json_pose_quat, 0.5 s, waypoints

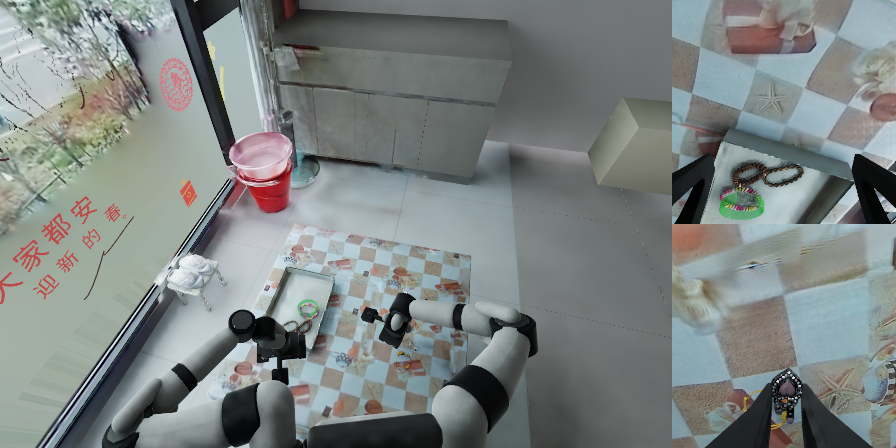R 363 -140 58, 4 7 -100, 83 -56 -1, 19. L 309 196 148, 2 4 -100, -2 100 4, 90. Camera -87 42 1148, 67 -3 -74, -9 -100 -3
{"right": {"position": [0.363, -0.140, 0.058], "rotation": [0.022, -0.883, -0.467, -0.035], "gripper": 0.019}, "left": {"position": [0.309, 0.196, 0.148], "rotation": [0.009, -0.009, 1.000, 0.019], "gripper": 0.090}}

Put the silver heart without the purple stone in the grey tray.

{"right": {"position": [0.419, 0.023, 0.075], "rotation": [0.007, -0.712, -0.702, -0.019], "gripper": 0.000}, "left": {"gripper": 0.089}}
